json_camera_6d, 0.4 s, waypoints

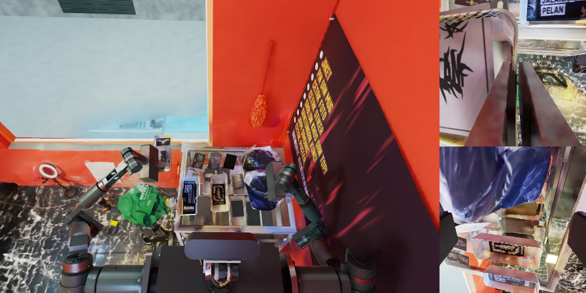R 213 187 1193, -15 38 91, 2 92 -39, 79. L -279 109 1253, 25 30 92, 6 94 -33, 2. Camera 1291, 3 -57 -82
{"right": {"position": [0.213, 0.187, 1.193], "rotation": [0.988, 0.041, 0.148, 0.020, 0.922, -0.386], "gripper": 0.079}, "left": {"position": [-0.279, 0.109, 1.253], "rotation": [0.966, -0.141, -0.216, 0.065, 0.943, -0.327], "gripper": 0.002}}

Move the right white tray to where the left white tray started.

{"right": {"position": [0.271, 0.200, 1.190], "rotation": [0.991, 0.060, 0.116, -0.002, 0.897, -0.442], "gripper": 0.080}, "left": {"position": [-0.279, 0.109, 1.253], "rotation": [0.966, -0.141, -0.216, 0.065, 0.943, -0.326], "gripper": 0.000}}
